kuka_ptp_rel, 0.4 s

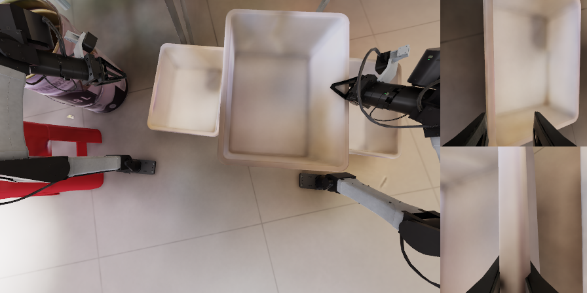R joints 11 72 75 -50 -20 28, 318 -330 275, 56 46 -69, 3 -84 -54, 16. L joints 4 86 94 -78 30 -5, 317 388 273, 33 -49 -81, -3 -86 51, 39. Camera 55 -1 715, 11 5 -99, 8 -100 -4

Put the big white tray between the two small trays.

R: PTP_REL {A1 -0.37, A2 -0.65, A3 -12.01, A4 11.54, A5 0.32, A6 0.28}
R: GRIP(0.0)
L: PTP_REL {A1 0.00, A2 0.00, A3 -0.14, A4 0.00, A5 0.00, A6 0.00}
L: GRIP(39.6)
